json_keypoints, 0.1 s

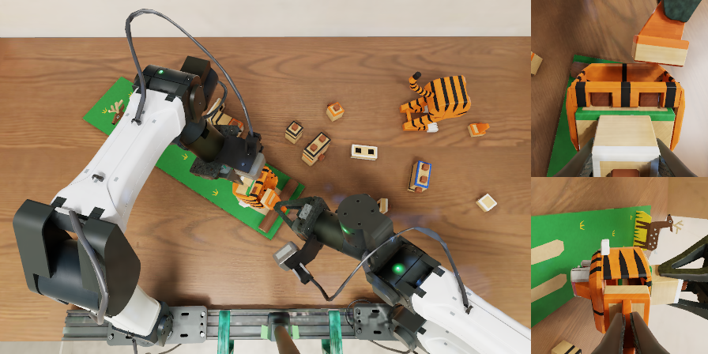R 212 0 176, 46 76 -45, 19 41 89, 5. L 281 76 179, -22 -51 -83, -92 40 1, 31. Camera 65 33 784, 33 -1 -95, -1 -100 0
{"right": {"points": [156.7, -91.2, 230.0, 209.9, -4.7, 164.8, 214.7, 5.7, 187.5]}, "left": {"points": [307.9, 136.8, 278.6, 257.4, 85.7, 179.1, 304.4, 65.4, 178.8]}}

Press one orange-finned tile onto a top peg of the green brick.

{"right": {"points": [158.4, -90.2, 235.6, 213.6, -2.6, 174.0, 217.1, 5.5, 192.0]}, "left": {"points": [307.2, 137.9, 268.0, 267.9, 81.6, 169.2, 286.2, 73.7, 168.4]}}
